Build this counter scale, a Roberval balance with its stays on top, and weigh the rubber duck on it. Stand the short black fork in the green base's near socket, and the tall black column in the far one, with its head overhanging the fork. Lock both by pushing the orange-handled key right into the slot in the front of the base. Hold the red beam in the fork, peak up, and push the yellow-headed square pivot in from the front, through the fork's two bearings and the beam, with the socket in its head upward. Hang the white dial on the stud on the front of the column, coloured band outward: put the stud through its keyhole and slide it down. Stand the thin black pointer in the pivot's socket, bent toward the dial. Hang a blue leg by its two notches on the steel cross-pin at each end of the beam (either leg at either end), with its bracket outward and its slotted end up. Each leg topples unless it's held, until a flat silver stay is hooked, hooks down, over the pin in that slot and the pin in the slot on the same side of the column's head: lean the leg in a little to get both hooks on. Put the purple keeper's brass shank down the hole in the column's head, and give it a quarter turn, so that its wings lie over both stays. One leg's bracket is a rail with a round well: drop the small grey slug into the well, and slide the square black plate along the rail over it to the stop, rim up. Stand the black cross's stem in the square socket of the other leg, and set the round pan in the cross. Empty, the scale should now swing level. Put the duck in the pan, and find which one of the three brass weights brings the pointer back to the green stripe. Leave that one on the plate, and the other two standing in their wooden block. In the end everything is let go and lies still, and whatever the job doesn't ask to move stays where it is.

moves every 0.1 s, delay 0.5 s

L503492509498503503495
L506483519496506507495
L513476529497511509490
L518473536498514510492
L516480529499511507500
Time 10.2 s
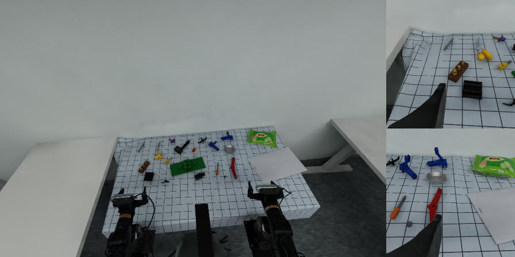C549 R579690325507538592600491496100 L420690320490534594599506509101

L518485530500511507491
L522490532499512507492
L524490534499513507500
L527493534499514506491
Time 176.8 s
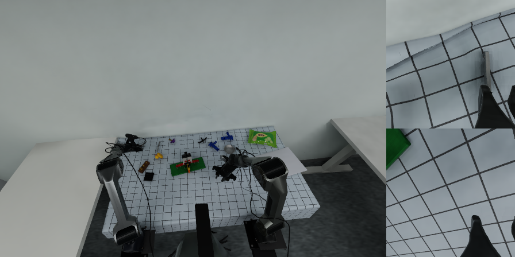C549 R534730349472596500583525449032 L393732414518577562595501470022

R501503519494525508500
R501503521494525509500
R501504523494525509500
R503504526494525509500
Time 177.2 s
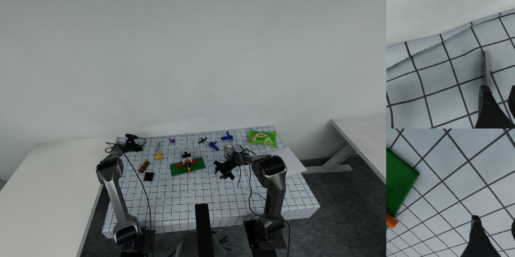C549 R532730354465594503567527431032 L393732414518577562595501470022

R504504527494525509500
R505504527494524509500
R505504527494524510500
R506504527493524510500
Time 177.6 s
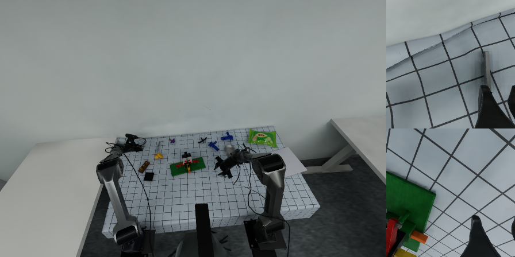C549 R532730360458591507544527414032 L393732414518577562595501470022

R507503527493524510500
R508503528494524511500
R509504529494524511500
R510505531494524512500
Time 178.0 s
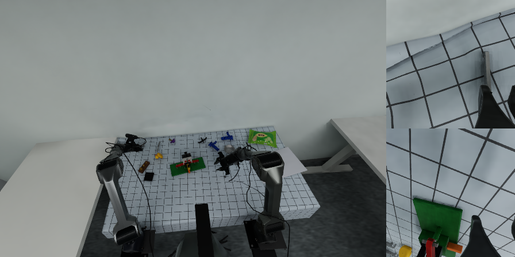C549 R532731369453587514519525405032 L393732414518577562595501470022

R512505533494524512500
R513505534495524512500
R514505535495524512500
R515505533496522512500
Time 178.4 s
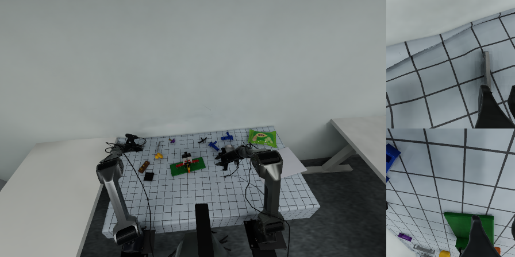C549 R533731380448582522488519403032 L393732414518577562595501470022

R515505528496519511500
R513505523496516509500
R509504514497511507500
R508504511497509506500
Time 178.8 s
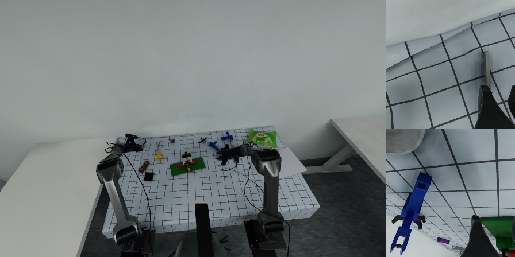C549 R535732390446578531465513407032 L393732414518577562595501470022

R508504510498509505500
R508504511498508505500
R508504510498508505500
R509504509498508505500
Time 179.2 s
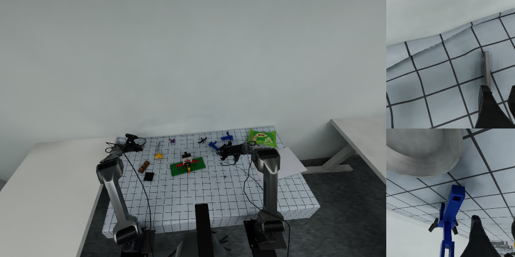C549 R538732398445574538449506414032 L393732414518577562595501470022

R508504508498507505500
R508504509498507504500
R507504507498506504500
R506503504498504503500
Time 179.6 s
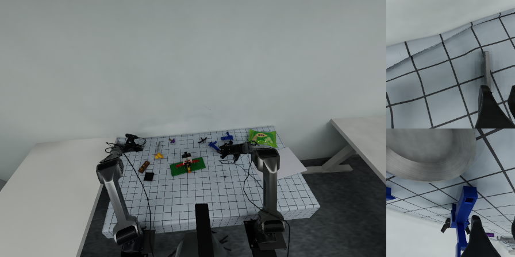C549 R539732401445572541443503418032 L393732414518577562595501470022

R505504502499503502500
R504504500499502502500
R503504500
R503504499
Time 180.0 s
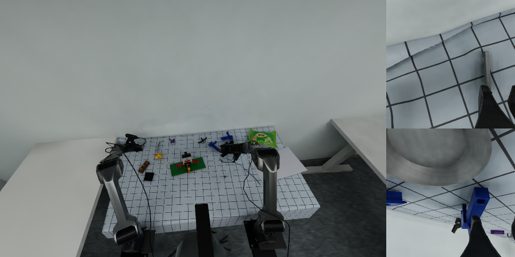C549 R541733404445571543438500421032 L393732414518577562595501470022

R503503499
R502502500
hold
hold
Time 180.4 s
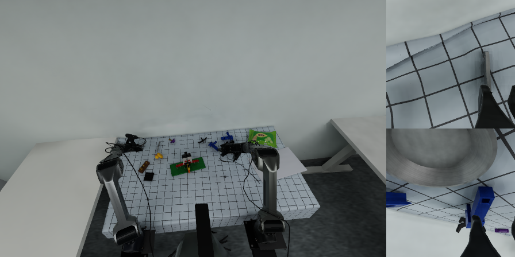C549 R541733405445571544437499423032 L393732414518577562595501470022

hold
hold
R495505504 L502506505
R492510507 L504511509
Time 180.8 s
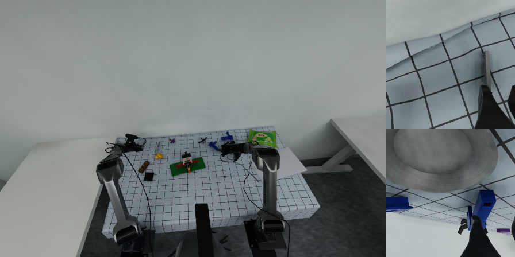C549 R542734405444570544436498423032 L393732414518577562595501470022

R490511508 L504512510
R490510508 L504511510
R490508508 L505508510
R492507507 L505507509
R493506506 L504506508
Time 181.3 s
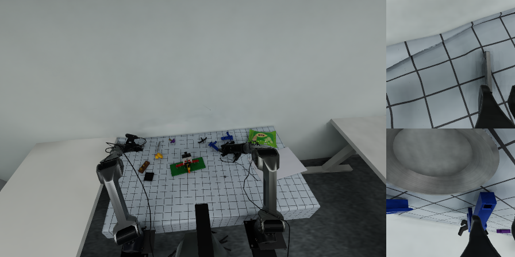C549 R542735405444570544436497423032 L393734415518577562596501471022

R494506506 L504506507
R494507506 L503505507
R494507507 L503505507
R496505505 L503503506
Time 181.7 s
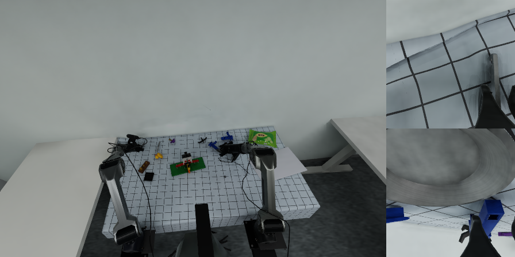C549 R539738407443570544437497423032 L393738418518577562596500471022

R497503503500501498488 L503502504500501500488
R499501502500502498488 L502500502500501500488
R499501502500502498494 L503499501500501501494
R499500502 L503499501
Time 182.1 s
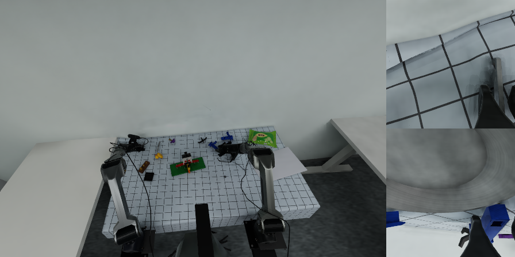C549 R537740409443570544437497422032 L394740419518577562596500471022

R499500502 L503499501
L502499501
R499499501500500499492 L502499501
R499499501500500500492
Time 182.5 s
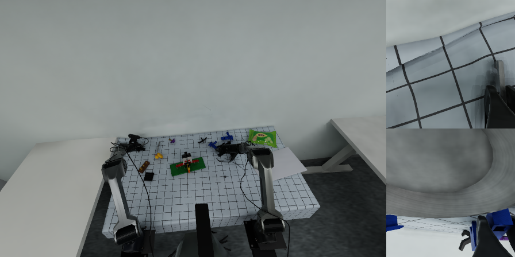C549 R537741409444570544437498423021 L394740420518576562596500472010

hold
hold
hold
hold
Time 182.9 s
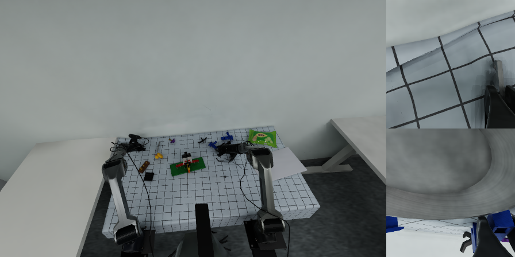C549 R537741409445571544436498424017 L394741420518577561596500471010

R500499500501499500484 L499499500500500500490
R500499500501500500484 L499499500500500500490
R500499500500500500484
hold
hold
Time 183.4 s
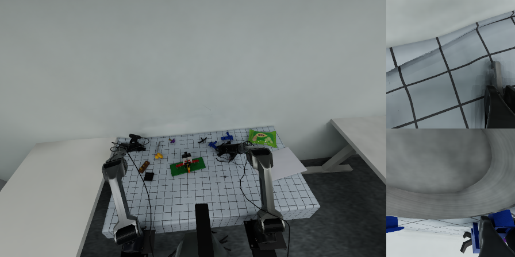C549 R537741409445571544436498423016 L395741420518577561596501471010

hold
hold
hold
hold
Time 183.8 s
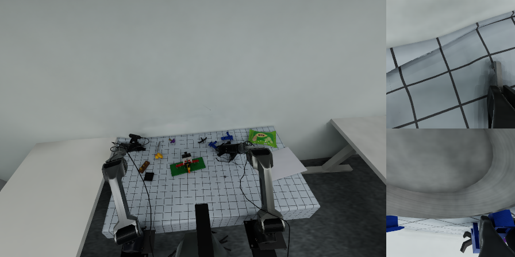C549 R537741409445571544436498423016 L395741420518577561596501471005

R498491498501498500490 L506491500500502500497
R497483496501496500490 L512482501500503500497
R493480492501492500490 L524477501500506500497
R489481488501488500490 L536476501499509500497
R490489488500489501490 L531485499499508499497
R489491487500488501490 L534489497498508499497
R488491486501487500490 L537489497499509500497
R488489486501486500490 L538488496498509500497
R488487486501485499490 L542487494498510500497
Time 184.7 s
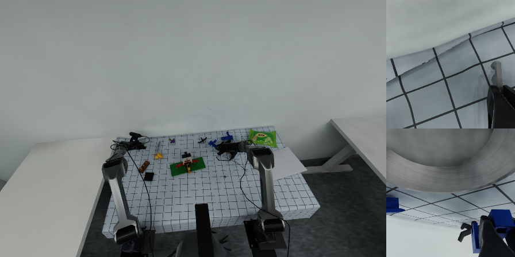C549 R535736409443571542441501419016 L399735421520577561594502467005

R487487485501484499490 L544488492497511500497
R486487485501484499490 L544487491498511500497
R486487485501484498490 L544488489497511500497
R485487484500484498490 L544488488497511500497
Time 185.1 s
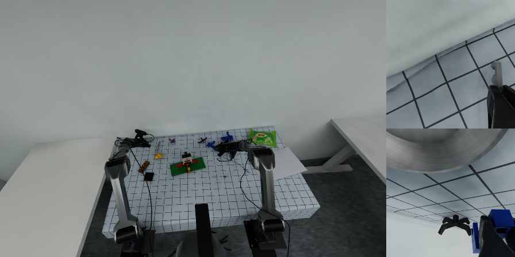C549 R533734404439571535452501413016 L410730422526577558591502458005

R485486484500484497490 L544488487497511500497
R486486484500484497490 L543488485497511501497
R486487484499484496490 L543488484497511501497
R487488484499485495490 L542488483497511501497
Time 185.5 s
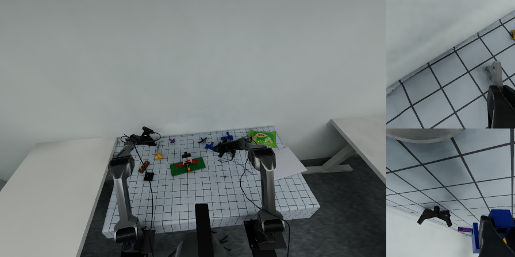C549 R529730399435572524469504405016 L426725421533578553584501446005

R487488483499486495490 L542489481497511501497
R487488483499486494490 L541488480497511501497
R488488484499486494490 L540488479497511501497
R488488485498487494490 L539489477497511502497
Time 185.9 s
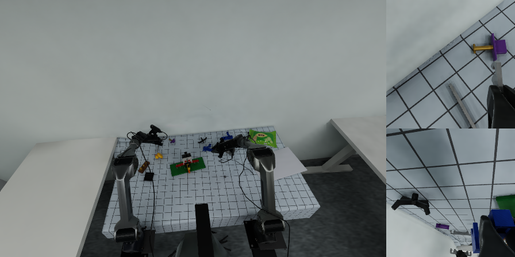C549 R526727395436575513486505401016 L440721418538579547577501436005

R489488485498488494490 L538489475496511502497
R490489485498489494490 L538489474496511502497
R491490486499490494490 L537489473496511503497
R492492488499491494490 L536488472497511503497
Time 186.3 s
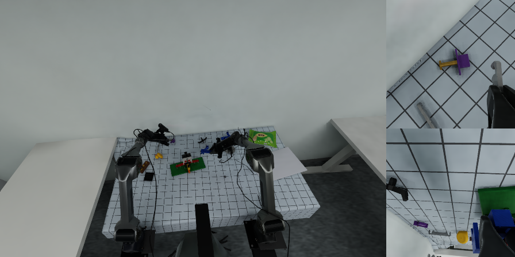C549 R522723390440580503502505400016 L454716414542581541568501427005

R492493489499492495490 L536487472498511503497
R493495492499494496490 L534487471498511503497
R493497493499495497490 L533488469497511503497
R493499494499496497490 L532489468497511504497
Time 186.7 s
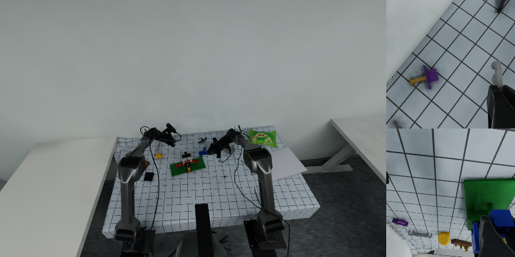C549 R519721386445584496513504401016 L465712408545583534560500420005

R493503495498496498490 L531489466497510504497
R492506496498497499490 L530488466497510504497
R493508497498497500490 L526489467497510504496
R495509496498498500490 L518493475498507503496
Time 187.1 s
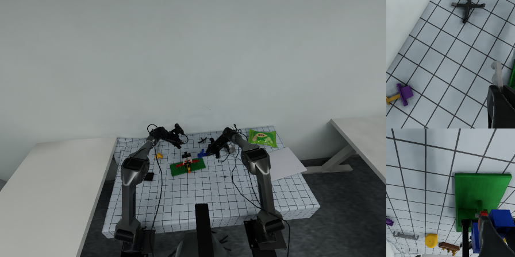C549 R517719384451587492521503402016 L479706399546585527548501412005

R497506497 L514494479498506503496
R498504498 L512495481499505503496
R499503498 L511496481498505503496
R499503498 L510496483499504502496
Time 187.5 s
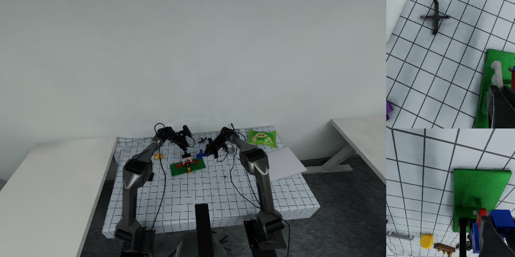C549 R515720383452587491524503403016 L489702390545587520538501407005

R499503498 L507497485498503502496
R499503498 L505497488499503502496
R499501498 L505498488498503501496
L505498490499503501496
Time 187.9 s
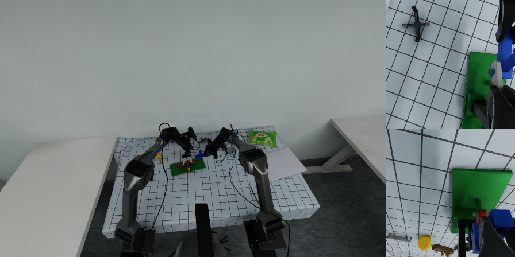C549 R514721383452587490524502403016 L493700385544588517533502406005

L505497490
L505497490499502501496
L503498492
L501500494
